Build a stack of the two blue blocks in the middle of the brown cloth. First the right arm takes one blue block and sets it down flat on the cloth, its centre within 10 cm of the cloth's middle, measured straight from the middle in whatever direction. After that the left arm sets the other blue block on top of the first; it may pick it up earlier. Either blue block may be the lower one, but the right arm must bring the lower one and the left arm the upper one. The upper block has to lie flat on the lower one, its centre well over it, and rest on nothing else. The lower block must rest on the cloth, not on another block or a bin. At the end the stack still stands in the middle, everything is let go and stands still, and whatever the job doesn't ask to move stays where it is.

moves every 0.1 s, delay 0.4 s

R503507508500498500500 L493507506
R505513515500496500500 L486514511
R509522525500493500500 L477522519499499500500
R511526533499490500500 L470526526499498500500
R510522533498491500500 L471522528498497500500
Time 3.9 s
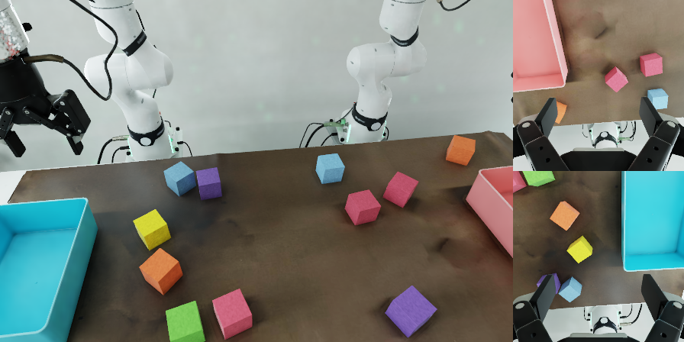C544 R418590351500600502400500498087e409541467 L623582371498600505400498498087e612544481

R509523537497490500500 L470522532498497500500
R509524539497490499500 L469523534497497500500
R507522536497490500500 L472521531497497500500
R508525538497490500500 L469524532497497500500
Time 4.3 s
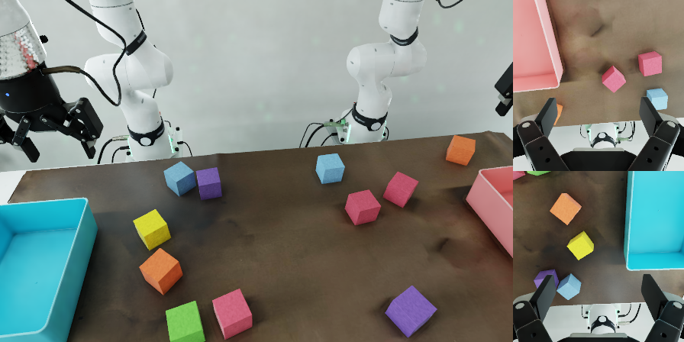C544 R421596355500600504400500493087e409540470 L619589373498600506400498498087e611543484

R509527538497489499500 L468526532497496500500
R508524534497490499500 L470523529497496501500
R508526536496490499500 L469524530497497501500
R509526537496489499500 L468525532497497501500
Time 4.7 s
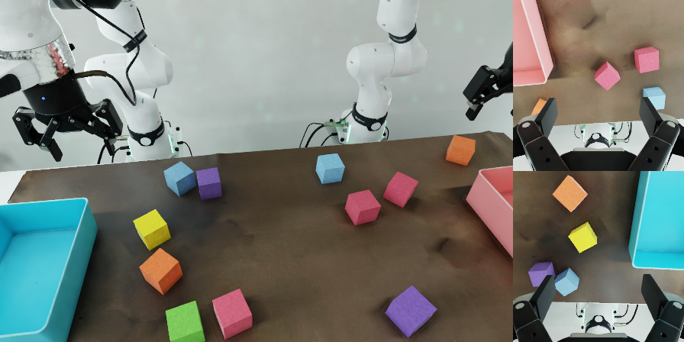C544 R424602364500600504401500485087e409539479 L612595379499600506400499497087e609542493

R509523534497490499500 L471522529497497501500
R510525536497490499500 L470524530497497501500
R510526537497490499500 L468525531497496501500
R509523533496491499500 L471522528497496501500
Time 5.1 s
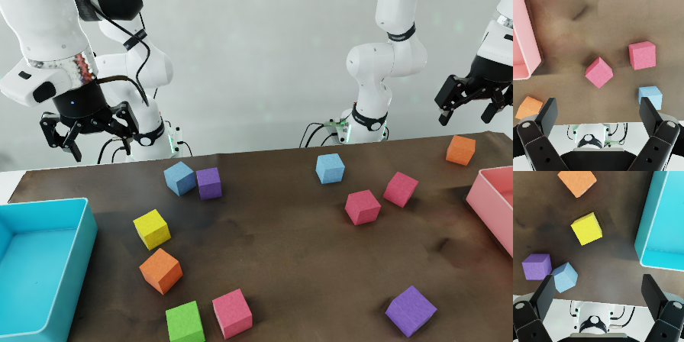C544 R427610372499600504403500477087e407539487 L604603386500600505400500495087e608541501

R510524535496490498500 L470523530497497501500
R510525537496489498500 L469524531497497501500
R509523534497490498500 L472521528497497501500
R510524535497490498500 L471522530497497501500
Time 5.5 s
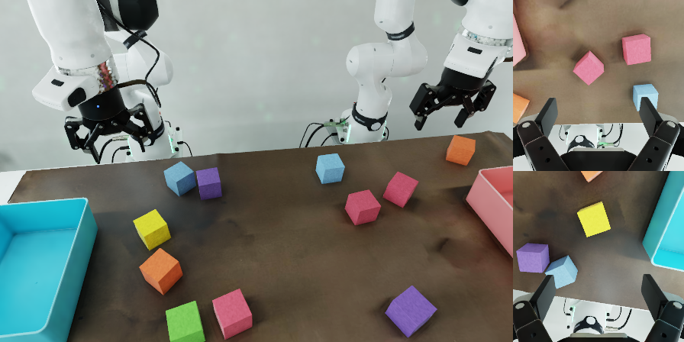C544 R431617381499600504405500468087e406540495 L597611392500600505400500493087e607541508

R512525536497490497500 L470523530496496501500
R511523533497491497500 L473520528496496501500
R512525535497490497500 L471522529496497501500
R512526536497490497500 L470523531496497501500
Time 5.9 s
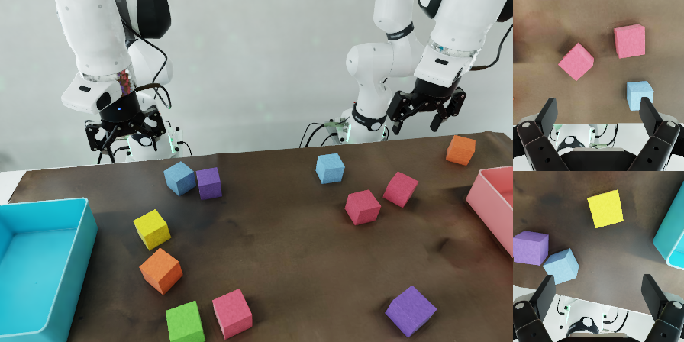C544 R433625390498600504408499460087e404541502 L589618399500600505400500492087e606542514

R511523532497491497500 L473520528497497501500
R512525534496490497500 L472522529497496501500
R512527535496489497500 L472523529497496501500
R511525532497490496500 L474521527496497501500
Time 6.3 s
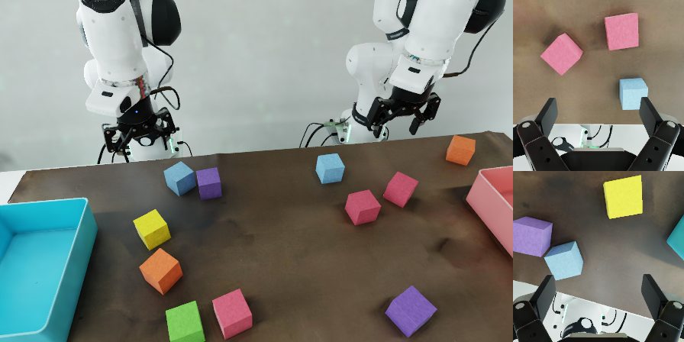C544 R437632398497600504412499453087e402543508 L582626405500600504401500490087e605543519

R510528532497490496500 L473523528496497501500
R510530531497490496500 L472524529496497501500
R510528528497491497500 L475522527496496501500
R509527525497491497500 L475525527496496500500
